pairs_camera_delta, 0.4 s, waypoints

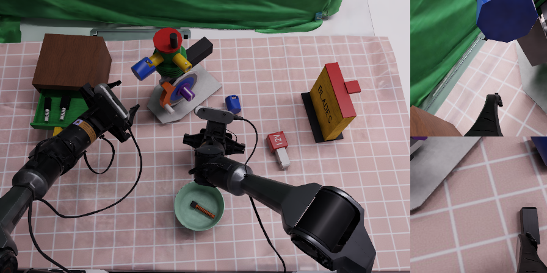R 28 -2 932, 9 -25 96, 98 17 -5, 30. L -182 -90 840, 45 -57 69, 57 78 28, 58. Camera 912, 1 -37 -93

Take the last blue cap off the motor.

R: position x=+0 y=+0 z=+0 rotation rx=+0.0 ry=+0.0 rz=-0.1 grip=-1 | L: position x=+8 y=-17 z=-38 rotation rx=+10.5 ry=-0.1 rz=+5.0 grip=+2
